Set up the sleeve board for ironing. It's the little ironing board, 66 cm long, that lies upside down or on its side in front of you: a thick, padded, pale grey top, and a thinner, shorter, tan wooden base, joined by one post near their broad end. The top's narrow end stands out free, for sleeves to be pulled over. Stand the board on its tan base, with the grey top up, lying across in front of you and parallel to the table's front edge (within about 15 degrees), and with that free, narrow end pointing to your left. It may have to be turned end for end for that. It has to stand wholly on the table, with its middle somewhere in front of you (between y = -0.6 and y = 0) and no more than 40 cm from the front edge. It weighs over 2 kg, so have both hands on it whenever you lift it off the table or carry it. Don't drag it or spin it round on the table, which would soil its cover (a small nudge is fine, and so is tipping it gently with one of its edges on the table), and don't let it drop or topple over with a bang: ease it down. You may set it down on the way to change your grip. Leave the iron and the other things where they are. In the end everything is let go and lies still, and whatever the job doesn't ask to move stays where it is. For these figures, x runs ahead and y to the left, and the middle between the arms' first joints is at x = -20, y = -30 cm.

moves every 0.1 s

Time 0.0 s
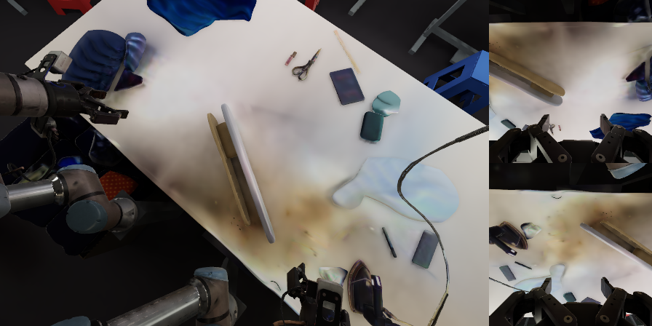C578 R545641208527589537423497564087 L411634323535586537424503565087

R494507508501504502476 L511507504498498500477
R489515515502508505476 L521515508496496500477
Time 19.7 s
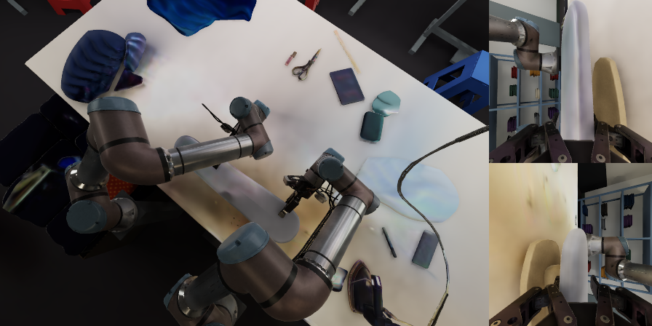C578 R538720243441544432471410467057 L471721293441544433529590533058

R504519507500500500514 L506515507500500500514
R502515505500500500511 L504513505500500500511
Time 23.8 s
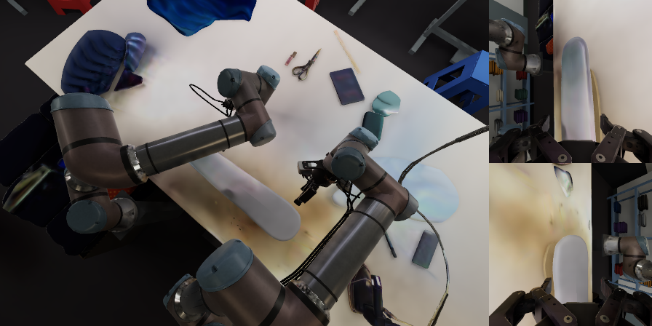C578 R551696258456574450451433445087 L483696308456574450549567555088

hold
hold
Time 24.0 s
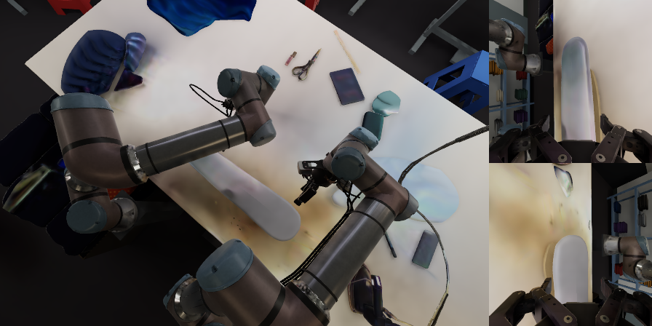C578 R551696258456574450451433445087 L483696308456574450549567555088

hold
hold
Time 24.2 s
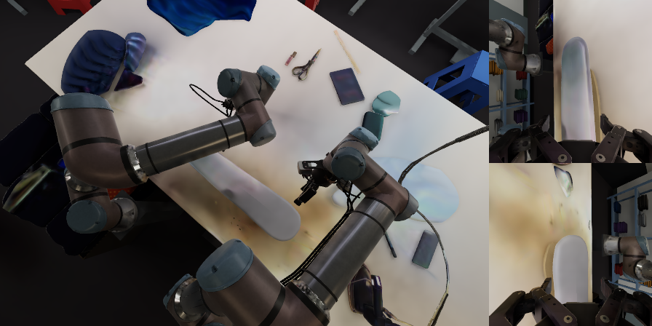C578 R551696258456574450451433445087 L483696308456574450549567555088

hold
hold
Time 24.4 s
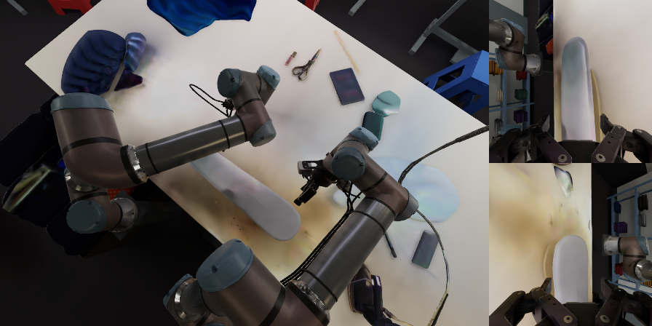C578 R551696258456574450451433445087 L483696308456574450549567555088

hold
hold
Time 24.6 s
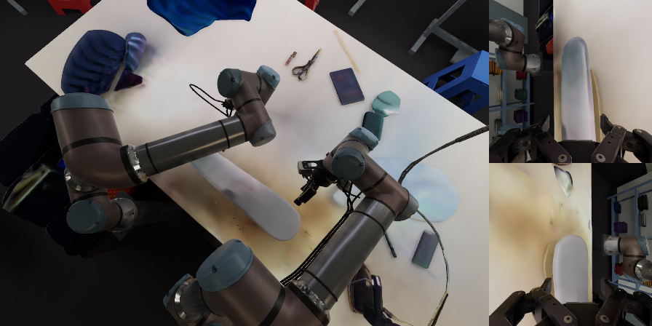C578 R551696258456574450451433445087 L483696308456574450549567555088

done
